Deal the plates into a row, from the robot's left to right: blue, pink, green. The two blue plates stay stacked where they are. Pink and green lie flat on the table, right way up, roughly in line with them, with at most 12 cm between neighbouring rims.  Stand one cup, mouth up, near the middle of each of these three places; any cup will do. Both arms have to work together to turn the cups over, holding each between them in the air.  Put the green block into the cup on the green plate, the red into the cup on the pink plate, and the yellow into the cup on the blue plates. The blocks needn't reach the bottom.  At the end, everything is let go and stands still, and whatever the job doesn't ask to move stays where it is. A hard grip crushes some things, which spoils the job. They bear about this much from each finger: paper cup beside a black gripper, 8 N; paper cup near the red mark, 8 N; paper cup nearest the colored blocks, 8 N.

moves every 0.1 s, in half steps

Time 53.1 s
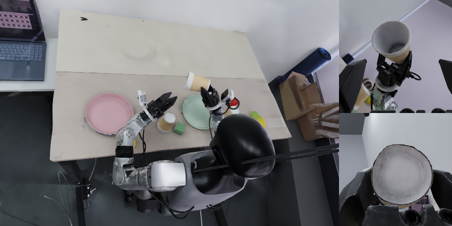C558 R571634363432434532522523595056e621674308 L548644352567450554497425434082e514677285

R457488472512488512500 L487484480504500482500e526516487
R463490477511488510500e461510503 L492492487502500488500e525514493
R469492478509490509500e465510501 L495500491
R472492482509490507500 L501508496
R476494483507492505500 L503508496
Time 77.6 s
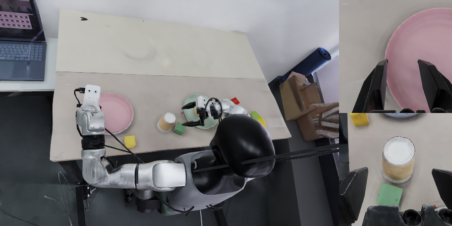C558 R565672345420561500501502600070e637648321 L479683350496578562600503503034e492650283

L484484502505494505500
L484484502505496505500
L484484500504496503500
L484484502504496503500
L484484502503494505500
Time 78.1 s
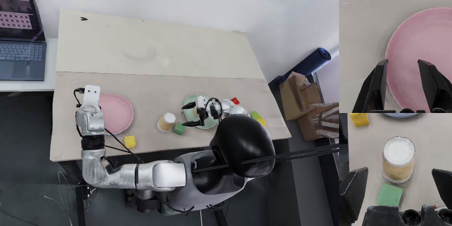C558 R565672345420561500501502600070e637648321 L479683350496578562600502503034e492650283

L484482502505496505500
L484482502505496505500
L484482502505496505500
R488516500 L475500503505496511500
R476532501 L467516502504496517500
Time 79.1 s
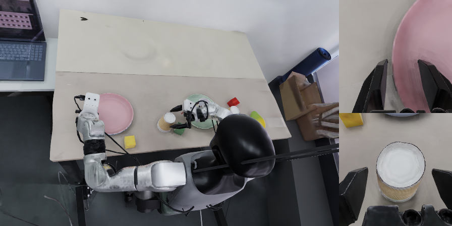C558 R555683346420560499501502600070e629656324 L475695349488577562599514502034e494656281

R474528498 L478514501503496506500
R486518500502500498495 L480500501505496507500
R494510499502498498495 L482498498501494504500
R500504498502498498495 L484498496499494504500
R501502496500498498495 L485498494499494504500
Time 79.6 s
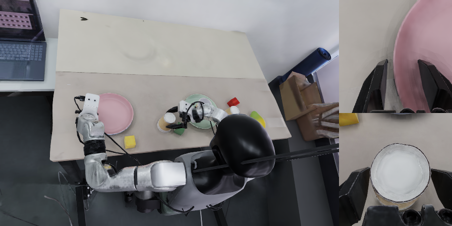C558 R553686346420561501502501600064e626657324 L474696350487576564599515502033e495657281

R499500496500498500495 L485498494499494504500
R499500496500498500495 L485498494499494504500
R499502496500498500495 L485498494
R499502496500500500495 L485498492
R499502496 L485498492
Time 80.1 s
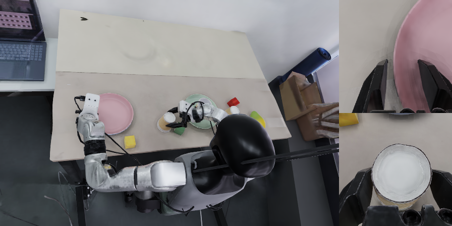C558 R552686346420560501502501600056e626657324 L474696350486576564599516502033e495657281

R499502494 L485498494
R499502494 L485498492
R499502494 L485498492
R499502494 L485498492500496502467
R499502492 L485498492500496502467
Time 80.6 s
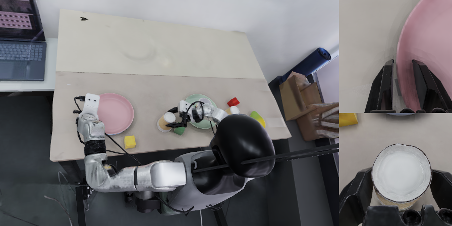C558 R552685346420560501502501600056e626657324 L474696350486576564599516502019e495657281

R501502494 L485496494500496502481
R501502494 L483496494498494502483
R501502494 L483498494498494502484
R501502494 L483498492499494504484
R501502494 L481476491499494492490
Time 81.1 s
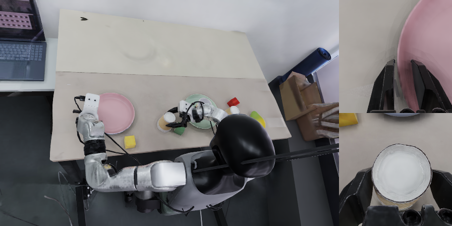C558 R552685346420560501502501600056e626657324 L474696350488576564599514502017e495656281

R501502494 L479456491501494480490
R501472494 L479450493500494468490
R501442496 L480446501505494464488
R501440496 L482460500504494472491
R513438496497500508500 L486468496504494474493
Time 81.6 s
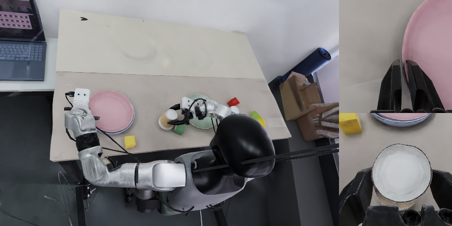C558 R553678346420561501502500600056e627654326 L473689350504578563600492503007e493650285

R529436498496502514500 L486468498504494474494
R534420501497500520500 L486464500504496470495
R523444497498500516500 L486474498503496480500
R532450500499500524500 L485474494501496480500
R548452501498502532500 L488466496503496476500
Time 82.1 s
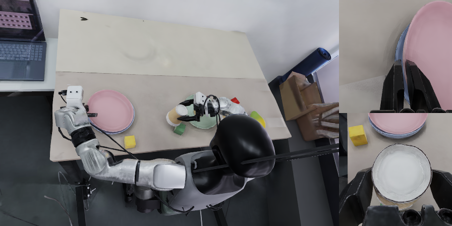C558 R561667347414551502504502600056e634651322 L474685350520575564596472503004e492646289

R556452506500502532500 L486460498506494475500
R554442505503502537500 L489466492501494476498
R560446506503502539500 L493462495501496476498
R555452510503504535500 L493468493500496482498
R551454509504502533500e515516462 L491482491499496490498
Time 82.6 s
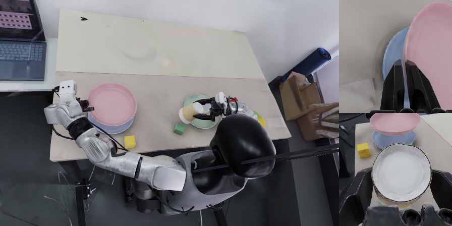C558 R573659348404529504506504600056e643652310 L474678350532569565589455504003e493641295

R550456507504502531500 L491494491
R549462509502504529500 L490490497
R542468506501504524500 L492488499
R534472505501502520500 L492488501
R528478504500502518500 L492488501
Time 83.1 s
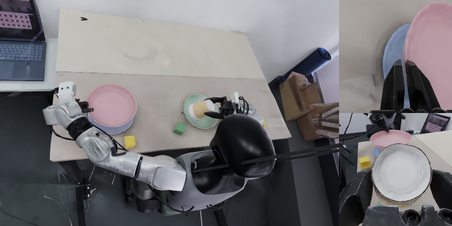C558 R582653349401512507508504600056e644655305 L474678350533570564589454505003e493641296

R522482503500500514500 L492488501
R520486501498500512500 L492490501
R518488500498500512500 L494488501
R518488500498502512500 L492488501
R516488500498502512500 L494488501
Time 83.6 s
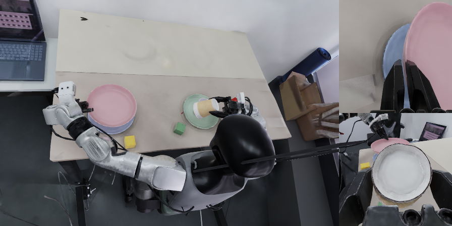C558 R586650350400505508508505600056e644656303 L474678350533570564589454505003e493641296

R514490500499502510500 L492488501
R508492499499500506500 L494488501
R504496499 L492490501
L492490501
L492490501
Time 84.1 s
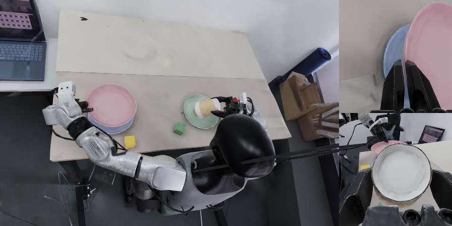C558 R587650350400502508508505600056e644656303 L474678350533570564589454505003e493641296

L494490501
L494488501
L494488501
L494490501
L494490501
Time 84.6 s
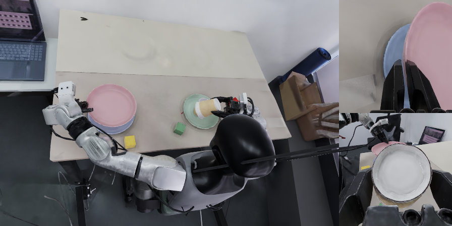C558 R587649350400501508508506600056e644656303 L474678350533570564589454505003e493641296

L494488501
L494488501
L494490501
L494490501
L492490501
L494490501
L492490499
L494488501
L492488501
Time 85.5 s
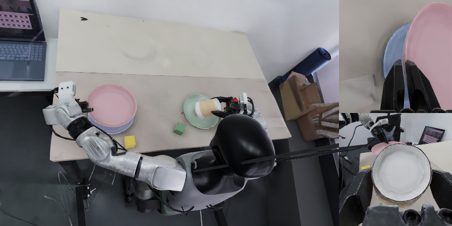C558 R588649350400501508508506600056e644656303 L474678350533570564589454505003e493641296

L492488501
L492490499
L494490501
L494490501
L492488501
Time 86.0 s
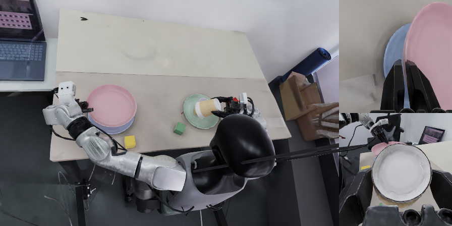C558 R588649350400501508508506600056e644656303 L474678350533570564589454505003e493641296

L494488501
L494488501
L520488513504504503498
L547488525504508501498
L551484527506510499498
L556478534508512497498
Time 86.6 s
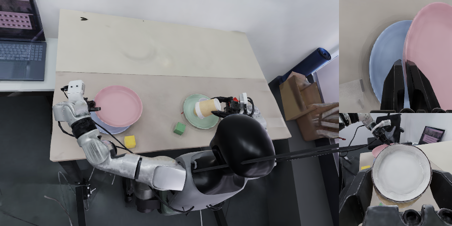C558 R588649350400501508508506600056e644656303 L481679352535571561589455501003e493643294

L562484535508512499498
L573486538506514499498
L552482529506510499498
L550480531506510499498
L556482534506512499498
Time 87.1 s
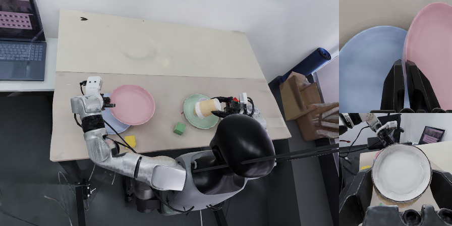C558 R588649350400501508508506600056e644656303 L495680359542571557589454491003e495647297

L571484538506514499498
L552484529506510499498
L552484529504510499498
L556482536506512499498
L571486538504516499498
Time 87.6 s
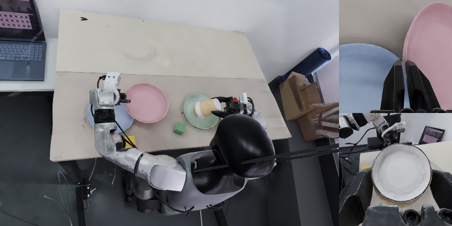C558 R588649350400501508508506600056e644656303 L510679365549570552586454480003e498649304

L549490527504510501498
L547494529504508501498
L552498533506510501498
L567502540506514501498
L540522530504508501498
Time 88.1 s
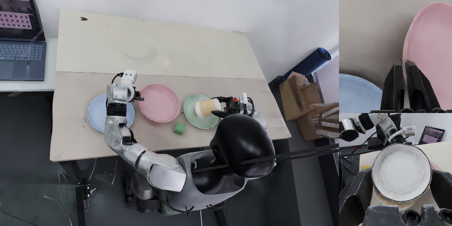C558 R588649350400501508508506600056e644656303 L524682370555570546583453471003e504651310

L515536520
L498536514
L498520512506498501498
L496512512506498501498
L494512511506498501498
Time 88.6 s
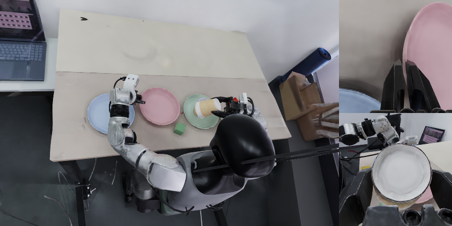C558 R588649350400501508508506600056e644656303 L526691372555570545584454470003e506655311

L493514509
L493510509
L495500509
L497500510
L497502508
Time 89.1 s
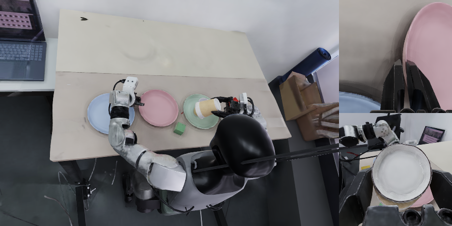C558 R588649350400501508508506600056e644656303 L526695372555570546583454470003e507656311

L495504507
L493506507
L491504507
L491502507
L489498507504498503520
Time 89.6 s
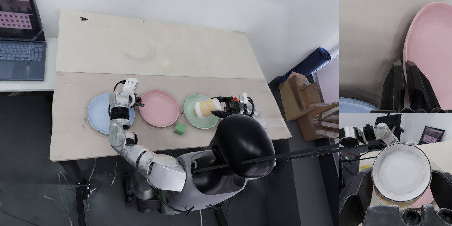C558 R588649350400501508508506600056e644656303 L527696372556569546583453469005e507657310

L491498507504498503520
L491494507502498500514
L493492507
L493490507
L495488509
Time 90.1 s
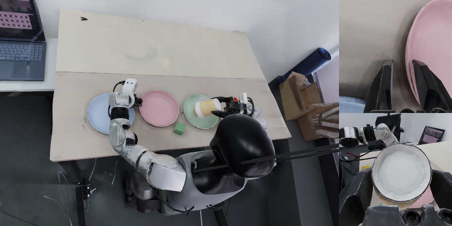C558 R588649350400501508508506600056e644656303 L526697372556569545583453470021e507657310

L493490507
L493490509
L493488509
L493490509
L493490507
L493488507
L493488507
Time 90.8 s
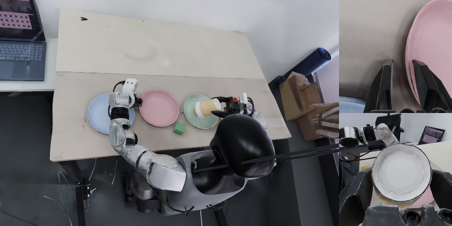C558 R588649350400501508508506600056e644656303 L526697372556569545583453469021e507657311

L493490507
L493490509504496501500
L493490509504496501500
L493488509
L495488507
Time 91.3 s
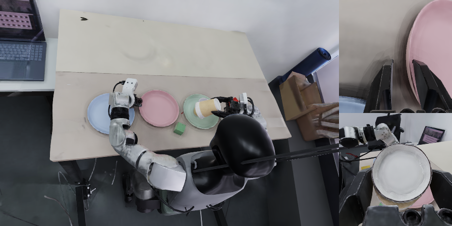C558 R588649350400501508508506600056e644656303 L526697372555570546583454470021e507657311

L495490507
L495488507
L495488507
L495490507
L495488507
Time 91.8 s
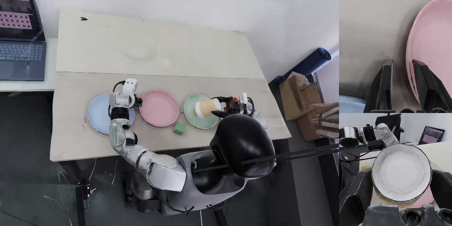C558 R588649350400501508508506600056e644656303 L526697372555570546583454470021e507657310

L495490507
L495490507
L493488509
L493488509
L493490507
L493490507
L495490509
L493490507
L493490507
L488470500
L481452493
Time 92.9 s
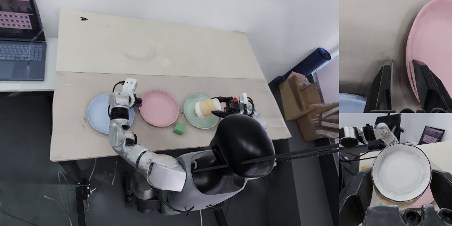C558 R588649350400501508508506600056e644656303 L525696371555570546584454470021e507657309

L488428482510498487540
L503414478516498474540
L517410480522498461540
L523412483524498455529
L526416485527498453517
